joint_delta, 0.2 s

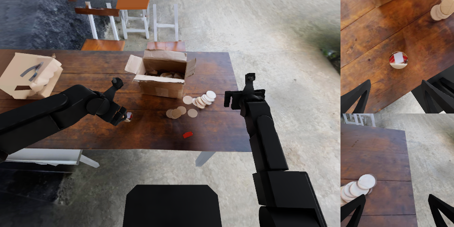R joints -6 8 0 -86 -1 0 36, 609 -275 124, 83 -10 -55, -3 -99 13, 99. L joints 33 -50 -64 103 55 14 -57, 504 223 142, 29 -19 -94, -56 -83 0, 79. Torso joints 17. Base. Camera 218 23 641, 49 -1 -87, 0 -100 1

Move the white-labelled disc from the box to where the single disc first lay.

done
